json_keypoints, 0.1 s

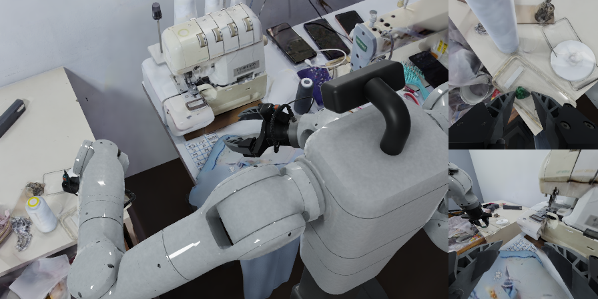R 361 54 121, 69 61 -40, 66 -75 0, 78. L 388 431 -43, 16 21 -96, 79 -61 -1, 30. Camera -357 428 1178, 52 -25 -81, -43 -90 0
{"right": {"points": [278.5, -18.9, 169.2, 328.6, 90.5, 121.1, 393.2, 17.0, 120.7]}, "left": {"points": [369.7, 405.9, 72.4, 408.2, 416.1, -43.5, 368.8, 446.5, -43.2]}}

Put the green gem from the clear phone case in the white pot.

{"right": {"points": [278.8, -19.0, 169.3, 328.4, 90.8, 121.3, 393.7, 16.7, 120.9]}, "left": {"points": [372.9, 406.6, 101.1, 401.2, 426.3, -14.2, 385.4, 438.6, -14.3]}}
